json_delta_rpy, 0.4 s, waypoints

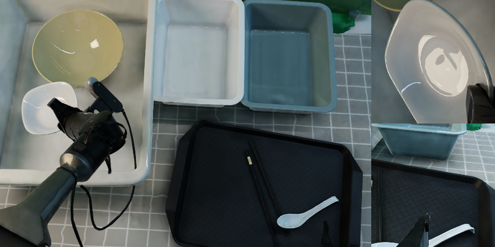R 176 -282 125, 94 9 -33, 12 -99 7, 100. L 353 315 132, 37 53 -76, -40 -65 -65, 4. Camera 14 36 1015, 37 3 -93, 8 -100 0

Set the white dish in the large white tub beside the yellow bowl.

{"right": {"position": {"x": 0.0, "y": 0.0, "z": 0.1}}, "left": {"position": {"x": -10.8, "y": 29.9, "z": -44.1}, "rotation": {"roll": 3.5, "pitch": 0.7, "yaw": 10.1}, "grip": 0.00}}
